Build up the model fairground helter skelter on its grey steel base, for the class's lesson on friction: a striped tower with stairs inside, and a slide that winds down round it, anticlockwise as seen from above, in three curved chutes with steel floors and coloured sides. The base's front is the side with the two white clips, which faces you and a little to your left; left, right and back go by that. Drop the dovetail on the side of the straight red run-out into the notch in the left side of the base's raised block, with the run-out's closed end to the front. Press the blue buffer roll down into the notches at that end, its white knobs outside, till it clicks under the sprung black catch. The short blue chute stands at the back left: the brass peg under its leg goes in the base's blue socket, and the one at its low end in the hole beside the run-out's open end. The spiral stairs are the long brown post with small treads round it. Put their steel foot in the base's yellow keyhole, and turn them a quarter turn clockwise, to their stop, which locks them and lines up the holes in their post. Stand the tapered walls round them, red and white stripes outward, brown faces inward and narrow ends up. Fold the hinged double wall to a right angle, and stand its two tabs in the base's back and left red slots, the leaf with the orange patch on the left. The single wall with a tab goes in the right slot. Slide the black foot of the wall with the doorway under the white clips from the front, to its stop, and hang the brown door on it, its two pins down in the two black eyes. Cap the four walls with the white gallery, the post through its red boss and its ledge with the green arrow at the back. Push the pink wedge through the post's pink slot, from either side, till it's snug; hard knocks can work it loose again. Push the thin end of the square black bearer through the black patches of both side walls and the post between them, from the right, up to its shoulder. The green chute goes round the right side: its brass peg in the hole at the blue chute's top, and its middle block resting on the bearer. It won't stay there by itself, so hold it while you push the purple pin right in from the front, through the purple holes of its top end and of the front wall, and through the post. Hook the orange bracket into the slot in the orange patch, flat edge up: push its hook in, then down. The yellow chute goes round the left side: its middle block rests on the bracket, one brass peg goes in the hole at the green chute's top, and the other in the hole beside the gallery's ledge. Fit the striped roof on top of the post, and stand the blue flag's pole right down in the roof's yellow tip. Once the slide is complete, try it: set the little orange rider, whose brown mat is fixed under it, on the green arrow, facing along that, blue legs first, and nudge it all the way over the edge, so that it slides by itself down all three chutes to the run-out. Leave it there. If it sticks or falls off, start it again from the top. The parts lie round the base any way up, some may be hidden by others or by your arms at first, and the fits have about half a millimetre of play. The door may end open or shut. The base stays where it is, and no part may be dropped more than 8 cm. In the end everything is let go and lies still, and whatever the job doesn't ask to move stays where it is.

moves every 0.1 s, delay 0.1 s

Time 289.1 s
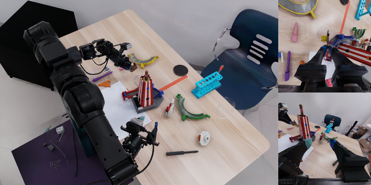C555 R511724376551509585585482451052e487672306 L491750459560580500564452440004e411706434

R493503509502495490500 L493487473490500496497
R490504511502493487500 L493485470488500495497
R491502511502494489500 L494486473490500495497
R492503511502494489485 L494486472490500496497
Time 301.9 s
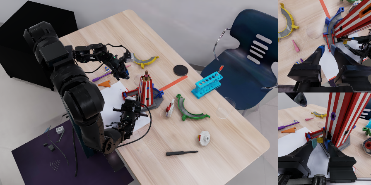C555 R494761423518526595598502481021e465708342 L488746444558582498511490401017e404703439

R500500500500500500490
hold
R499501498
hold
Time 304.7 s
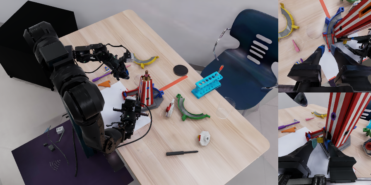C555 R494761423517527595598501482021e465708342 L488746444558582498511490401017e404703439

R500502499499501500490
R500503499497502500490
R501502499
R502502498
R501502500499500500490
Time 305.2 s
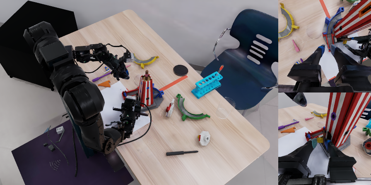C555 R494761423519528594598501480021e464708341 L488746444558582498511490401017e404703439

R500502502
R498503501
R496503501
R497503499
R500500500
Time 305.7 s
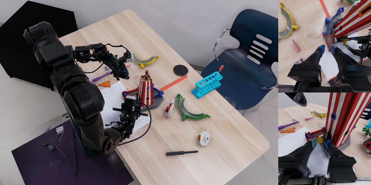C555 R494761423519528594598501480021e464708341 L488746444558582498511490401017e404703439

R500500500
hold
hold
hold
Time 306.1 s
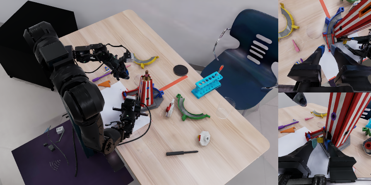C555 R494761423519528594598501480021e464708341 L488746444558582498511490401017e404703439

R500501499
R500500498
R500499498498500500490
hold
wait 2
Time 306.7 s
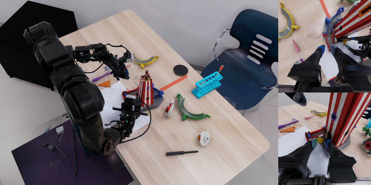C555 R494761423519531593598501480021e464708341 L488746444558582498511490401017e404703439

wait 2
R500501501501499500490
R500502503
R501504502
R500504502
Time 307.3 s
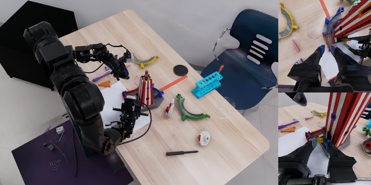C555 R494761423518529594598501481021e464708341 L488746444558582498511490401017e404703439

R500505501
R500506501
R500500500500500500490
hold
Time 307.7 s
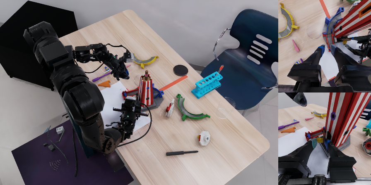C555 R494761423518527595598501481021e465708342 L488746444558582498511490401017e404703439

hold
hold
hold
R501502499498501500490
R502503498495501501490
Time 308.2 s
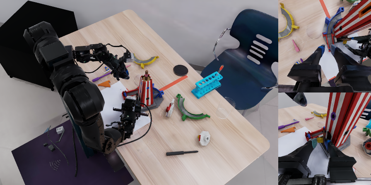C555 R494761423518528594598501481021e465708342 L488746444558582498511490401017e404703439

R499503499496501501490
R497503500
R499503498
R501503497
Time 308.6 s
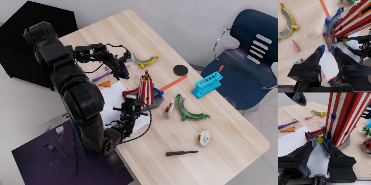C555 R494761423518530593598501480021e464708341 L488746444558582498511490401017e404703439

R502502499
R503501501
R501502502
R499503503499499500490
R499504500
R500500500500500500490
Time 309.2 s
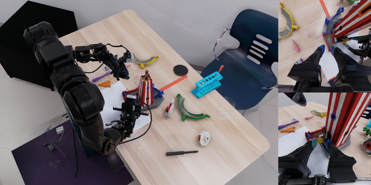C555 R494761423518530594598501481021e464708341 L488746444558582498511490401017e404703439

hold
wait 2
R500502500498500500490
R499503500497501500490
R498504500
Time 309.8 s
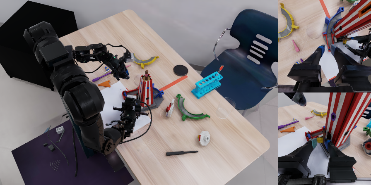C555 R494761424518531593598501481021e464708341 L488746444558582498511490401017e404703439

R500500500500500500490
R500500500
hold
hold
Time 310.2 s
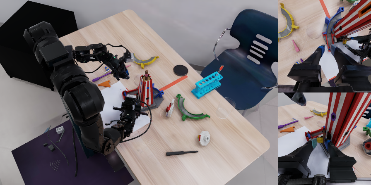C555 R494761424519531593598501480021e464708341 L488746444558582498511490401017e404703439

hold
hold
hold
hold
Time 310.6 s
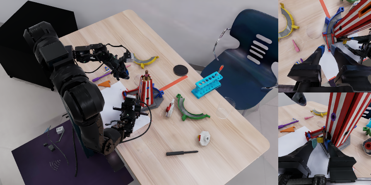C555 R494761423518531593598501480021e464708341 L488746444558582498511490401017e404703439

R500499500498501500490
R500497499
R500498499
R499498500
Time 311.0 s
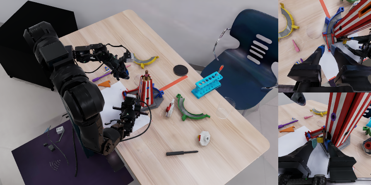C555 R494761424519533592598501479021e464708340 L488746444558582498511490401017e404703439

R500498500
R500498500
R500498500
R500498500
R500498500
hold
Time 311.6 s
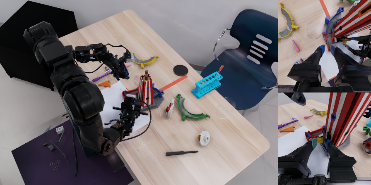C555 R494761423519533592598501480021e463708340 L488746444558582498511490401017e404703439

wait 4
R500501502
R499502504500499499490
R499503503
R499504502
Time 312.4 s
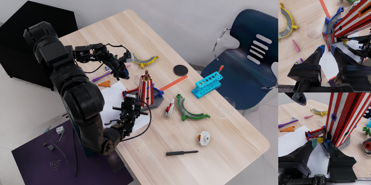C555 R494761423519533593598500480021e464708340 L488746444558582498511490401017e404703439

R499504502
R499505502
R500500500500500500490
hold
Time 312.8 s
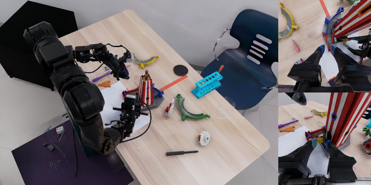C555 R494761424519531593598500480021e464708341 L488746444558582498511490401017e404703439

hold
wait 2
R500502500499501501490
R500503499498501502490
R501503498
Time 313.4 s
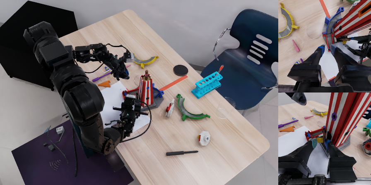C555 R494761424519532593598500480021e464708341 L488746444558582498511490401017e404703439

R500500500500500500490
hold
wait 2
R501499499499497500490
R501497499499494500490
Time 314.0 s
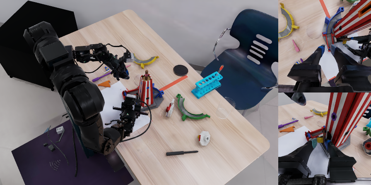C555 R494761424518532593598501480021e464708341 L488746444558582498511490401017e404703439

R502497499499491500490
R503498499500490499490
R503499499500491499490
R503498499500492499490
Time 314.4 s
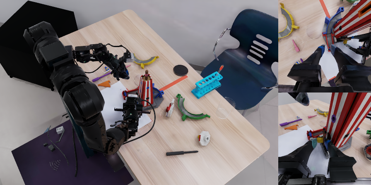C555 R494761423508533594600501492021e468708340 L488746444558582498511490401017e404703439

R502498499500494500490
R502498500500495500490
R501500500500496500490
R501500499500497500490
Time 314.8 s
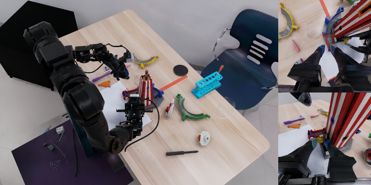C555 R495760423500534594600500500021e471707341 L488746444558582498511490401017e404703439

hold
hold
hold
hold
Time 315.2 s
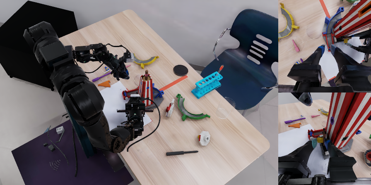C555 R495760423499534594600500501021e472707341 L488746444558582498511490401017e404703439

R500501500
R500502500
R500503500
R500503501
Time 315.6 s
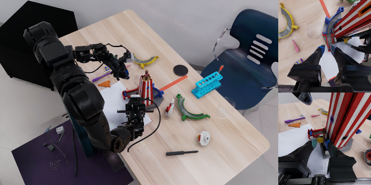C555 R495761423498534594600500502021e473707341 L488746444558582498511490401017e404703439

R500504501
R499505502
R499506501
R500506500
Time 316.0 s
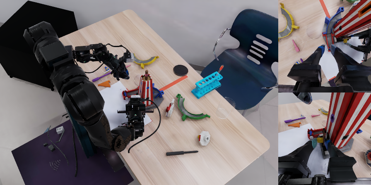C555 R495762423498533594600500502021e473707342 L488746444558582498511490401017e404703439

R500505500
R500505500
R500503500
R500502500
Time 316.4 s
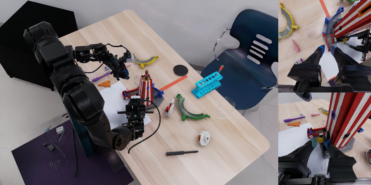C555 R495763423498533594600501502021e473707344 L488746444558582498511490401017e404703439

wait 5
R500500500
hold
hold
R500500499
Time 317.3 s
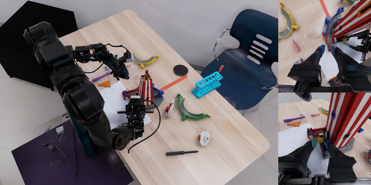C555 R495763423498533594600500502021e473707344 L488746444558582498511490401017e404703439

R500499499
R499498498
R499498499
R499499499
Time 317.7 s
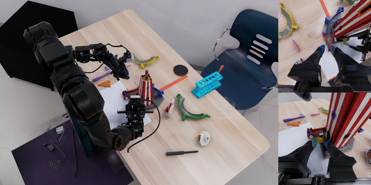C555 R495763423498534594600500502021e473707343 L488746444558582498511490401017e404703439

hold
R499498499
R499497500502499500514
R499499499501499501508
R500498500501500501505
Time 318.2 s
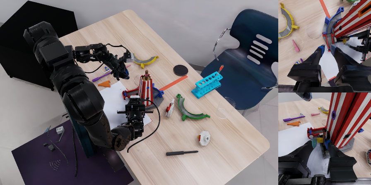C555 R494763423498534594600500502025e473707343 L488746444558582498511490401017e404703439

hold
hold
hold
hold
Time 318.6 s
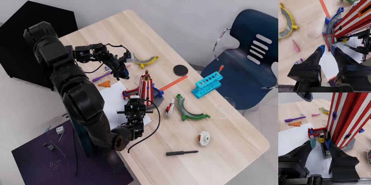C555 R494762423497533594600501503028e473707342 L488746444558582498511490401017e404703439

R501498496
R501497493
R501495485
R499493480
R500496475499501500500
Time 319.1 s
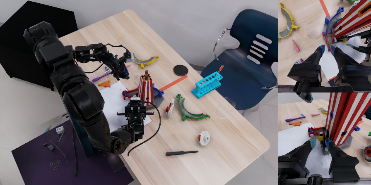C555 R495761419498533594600500502028e473706339 L488746444558582498511490401017e404703439

R501499474499502500500
R511504475494504502500
R523507476490507504500
R520504485493505502500
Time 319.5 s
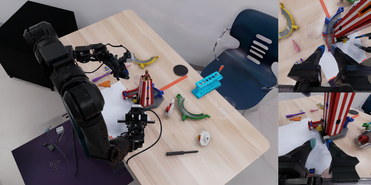C555 R498762408502539592600503497028e472704331 L488746444558582498511490401017e404703439

R522497488494505502500e510493490
R525494486491505503500e513490487
R525492486491503501500
R524488488493504501516
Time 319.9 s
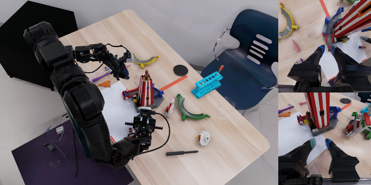C555 R508763401508550586599505488028e475702326 L488746444558582498511490401017e404703439

R527485486493507501516
R524486487494507500510
R522489488493509499500
R522491489492512499500e504493491
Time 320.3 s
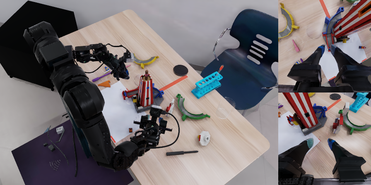C555 R519758396516559579597505477043e477699323 L488746444558582498511490401017e404703439

R516492494496509499500e505494493
R513497499495504500500
R513501503494503502500
R516498505496503501500
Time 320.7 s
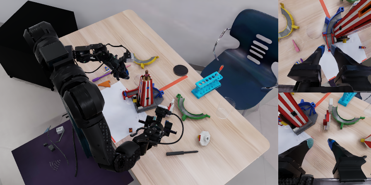C555 R526756392525566571594502466043e478697321 L488746444558582498511490401017e404703439

R511501506497502501500
R508506505497501501500
R505506507
R503505506498500501500
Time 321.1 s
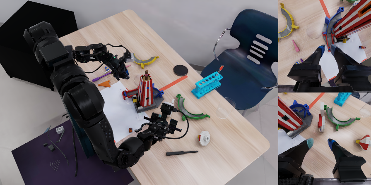C555 R531756393527569568593501463043e481698324 L488746444558582498511490401017e404703439

R501505506
R501505508
R500507508
R499505507
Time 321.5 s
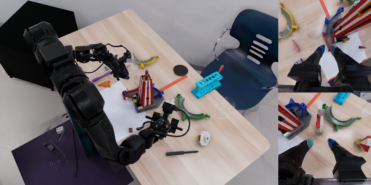C555 R533758395527570566592500462043e482699327 L488746444558582498511490401017e404703439

R498502505
R498501503
R497501503
R497501503
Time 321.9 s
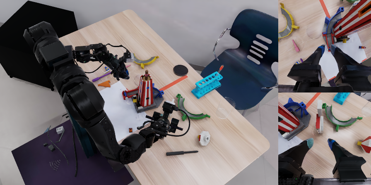C555 R533759396527571566592500462043e482699328 L488746444558582498511490401017e404703439

R497500503
R498500503
hold
hold
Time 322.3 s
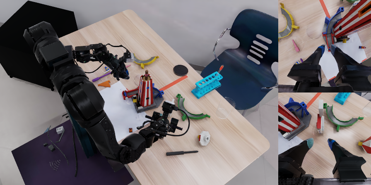C555 R532759396526570566593501462043e482700329 L488746444558582498511490401017e404703439

hold
hold
R502505506
R504511511501499500500
R504513514
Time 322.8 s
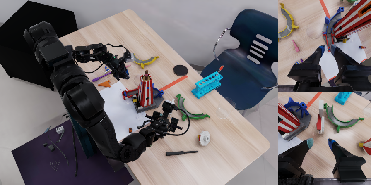C555 R533761398526570567593501463043e483700330 L488746444558582498511490401017e404703439

R505513512
R505510510
R504508508
R503507505
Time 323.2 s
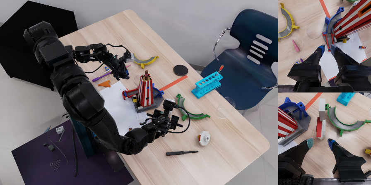C555 R534765403525569567593501464043e485701337 L488746444558582498511490401017e404703439

R502506504
R501504503
R501503502
R501502501499500499460
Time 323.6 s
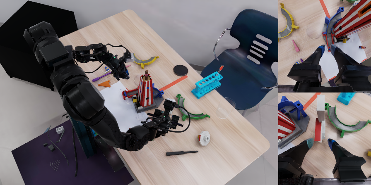C555 R535767404526570567593501463043e486702341 L488746444558582498511490401017e404703439

R500501500499500499460
R500500500500500500470
R500500500500500500478
R501500500500500500478
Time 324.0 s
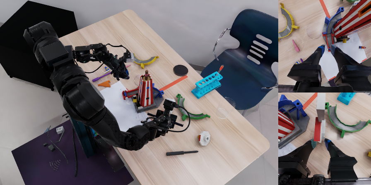C555 R535767405526570567593500464023e486702341 L488746444558582498511490401017e404703439

R500500500500500500478
R501497499
R501495498500501500490
R501492498
R502489497
R503484498
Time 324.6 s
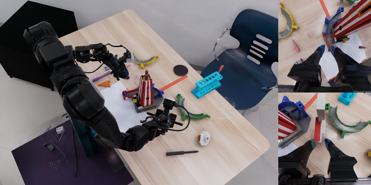C555 R534766405525571566593501464023e486702340 L488746444558582498511490401017e404703439

R503480499
R503477500
R503476500
R503484500
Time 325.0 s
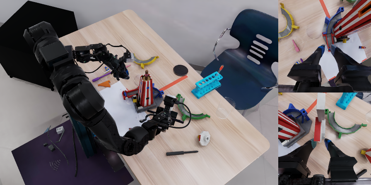C555 R534759404525571566593501464023e485701336 L488746444558582498511490401017e404703439

R502493499
R502498498
R502499498
R503498499
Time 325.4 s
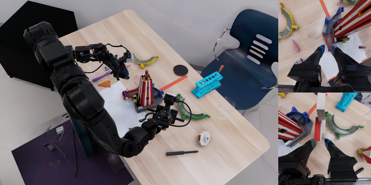C555 R534757404525570566593501464023e485701334 L488746444558582498511490401017e404703439

R502498499
R502498499
hold
hold
hold
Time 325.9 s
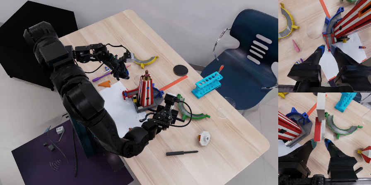C555 R535757404526570566593501463023e485700334 L488746444558582498511490401017e404703439

hold
R495492502501499504490 L498497497502503497500
R490483505503497508490 L496495495503506495500
R485474502505497508490 L493494492504509493500
R482469499505497507490 L490495492504510493500
R479470496505497506490 L489495492504510493500
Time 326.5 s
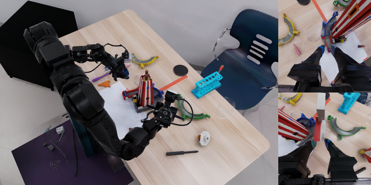C555 R531749405517569570593512465023e484699331 L488743442565576496502493400017e400702439

R475473495505497505490 L489496493504509493500
R473475493505497505490 L489495493505509493500
R471476491504497505490 L489495492505509493500
R482484494503498503490 L492498495503506496500
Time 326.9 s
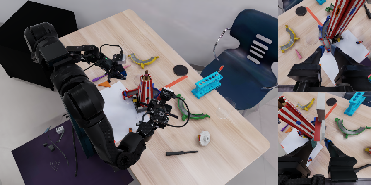C555 R521738402509565575593521470023e481697323 L486740439573568491488500401017e394699440

R479486496502498505490 L492498494502506496540
R472485496502498507490 L493495493504508494540
R467481496502496508490 L490494492505510493540
R465484498502496509490e497489486 L490494491504510492536
